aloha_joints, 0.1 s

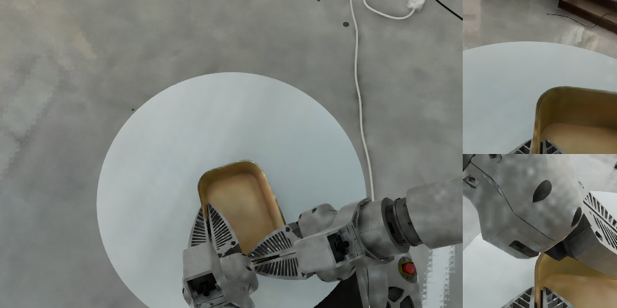R joints -36 -37 -69 -108 16 -28 53, 384 157 67, -13 70 -71, 94 32 14, 3. L joints 119 -2 6 -147 -24 50 35, 462 234 66, 81 18 -56, 32 -94 16, 3. Camera 328 185 705, 35 2 -94, 2 -100 -1
[2.074, -0.043, 0.107, -2.557, -0.413, 0.867, 0.617, 0.03, -0.633, -0.642, -1.212, -1.879, 0.287, -0.487, 0.928, 0.03]

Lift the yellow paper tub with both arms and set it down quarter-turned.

[2.049, -0.021, 0.071, -2.571, -0.445, 0.922, 0.579, 0.01, -0.649, -0.658, -1.192, -1.934, 0.304, -0.558, 0.884, 0.01]
